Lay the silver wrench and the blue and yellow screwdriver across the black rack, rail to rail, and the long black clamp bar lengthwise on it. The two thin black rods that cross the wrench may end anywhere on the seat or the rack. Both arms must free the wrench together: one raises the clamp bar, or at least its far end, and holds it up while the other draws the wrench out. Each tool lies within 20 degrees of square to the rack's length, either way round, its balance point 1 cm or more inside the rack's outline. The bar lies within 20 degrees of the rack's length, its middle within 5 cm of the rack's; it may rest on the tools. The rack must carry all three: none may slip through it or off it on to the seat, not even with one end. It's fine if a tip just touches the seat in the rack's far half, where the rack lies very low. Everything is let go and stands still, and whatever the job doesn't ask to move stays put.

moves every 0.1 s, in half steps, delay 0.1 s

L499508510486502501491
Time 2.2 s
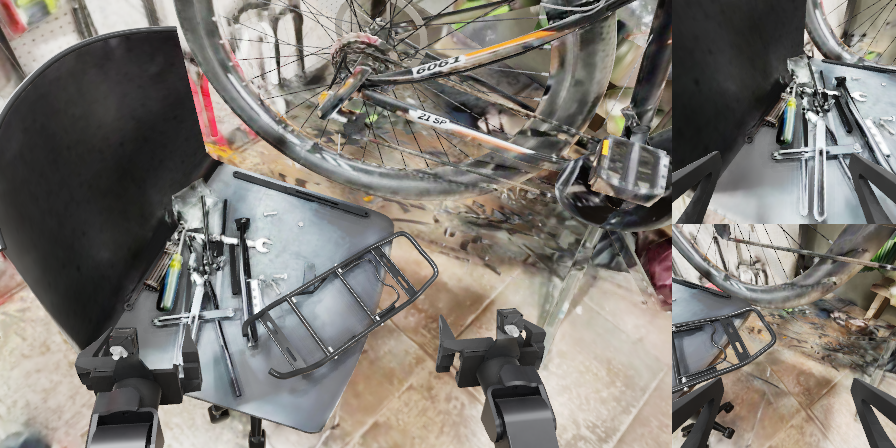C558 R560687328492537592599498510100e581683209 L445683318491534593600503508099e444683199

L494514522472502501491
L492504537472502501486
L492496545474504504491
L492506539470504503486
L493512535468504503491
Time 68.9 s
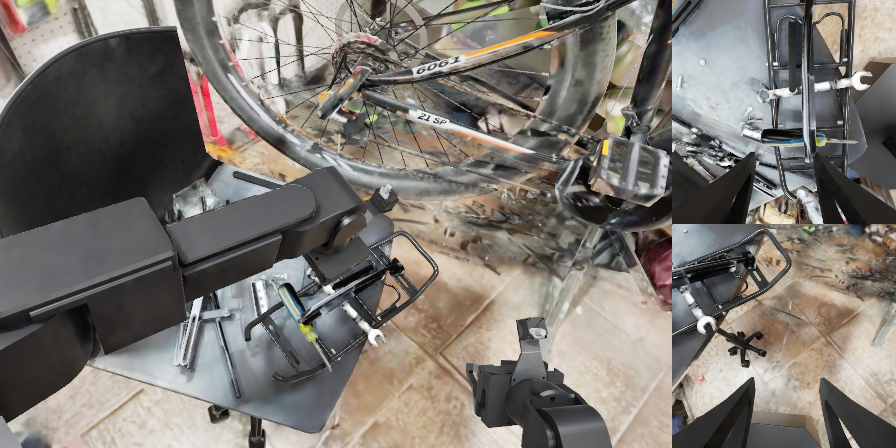C558 R561686309480573565598514513050e620665221 L503671338498599510559509420045e440602293

hold
hold
hold
hold
hold
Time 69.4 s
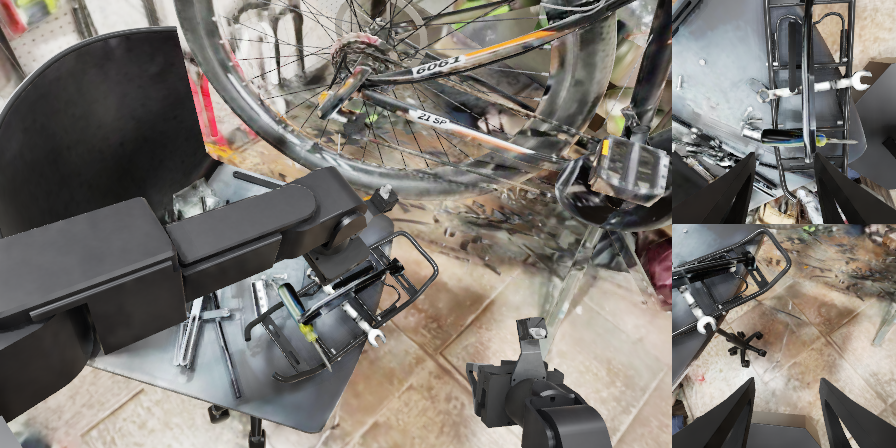C558 R561686309480573565598514513050e620665221 L503671338498599510559509420045e440602293

done
